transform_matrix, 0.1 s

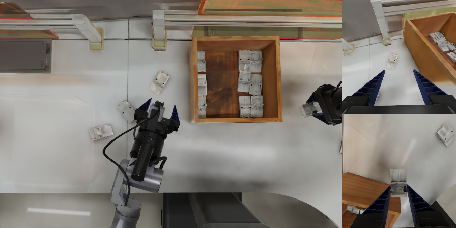R 365 -293 142, 3 -6 -100, -92 -39 0, 45. L 378 218 115, 78 -23 -58, -28 -96 0, 85. Camera 303 204 952, 5 -2 -100, 0 -100 2
right matrix: 0.394 -0.919 0.028 0.365 -0.917 -0.395 -0.062 -0.293 0.068 -0.001 -0.998 0.142; gripper: 0.045
left matrix: 0.556 -0.277 0.784 0.378 -0.157 -0.961 -0.228 0.218 0.816 0.003 -0.578 0.115; gripper: 0.085

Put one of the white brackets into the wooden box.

right matrix: 0.518 -0.854 0.036 0.367 -0.852 -0.520 -0.058 -0.268 0.068 -0.001 -0.998 0.159; gripper: 0.028
left matrix: 0.602 -0.294 0.743 0.387 -0.187 -0.956 -0.227 0.218 0.777 -0.003 -0.630 0.114
